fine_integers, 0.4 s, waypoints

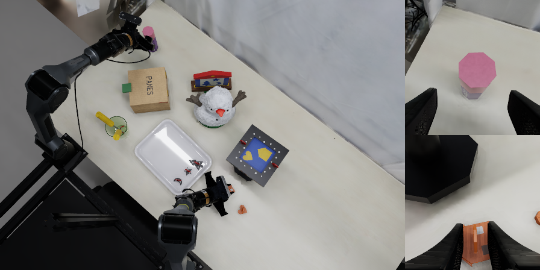R 309 -250 28, 65 -34 -68, -46 -89 0, 23. L 508 374 146, 61 20 -77, 31 -95 0, 70. Camera 170 -243 1273, 18 16 -97, 67 -74 0
30859,-24965,2781,26381,-6365,11586,2287,50833,37443,14577,-28193,-4509,-10251,7002

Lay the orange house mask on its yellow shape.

30952,-25018,2799,26408,-6463,11655,528,50839,37443,14580,-28205,-4503,-10253,7024
